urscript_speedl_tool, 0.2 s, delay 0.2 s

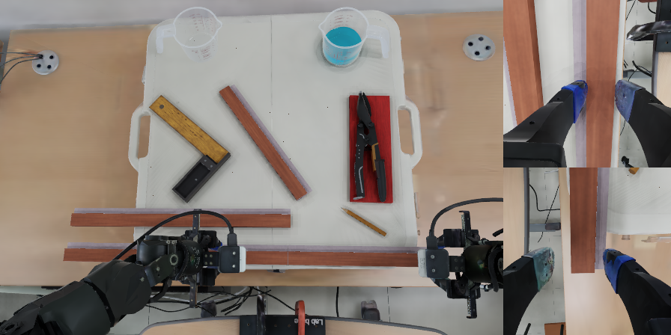R 259 851 61, -37 92 9, 2 -9 100, 40. L -126 872 74, 35 93 9, -3 10 -99, 25. Camera 887, -7 96 27, 100 7 0

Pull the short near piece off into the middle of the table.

speedl(in_tool([-0.010, -0.006, 0.023, 0.00, 0.00, 0.00]), a=5) # right
rq_move(145) # right
speedl(in_tool([0.000, 0.000, 0.000, 0.00, 0.00, 0.00]), a=5) # left
rq_move(255) # left
